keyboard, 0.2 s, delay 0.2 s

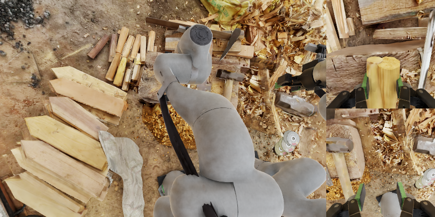R 541 701 155, -1 100 0, 98 1 -18, 61. L 141 873 295, -5 99 9, 98 7 -17, 48. Camera 1031, 9 99 9, 100 -9 0

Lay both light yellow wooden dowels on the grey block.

L> w1 z28
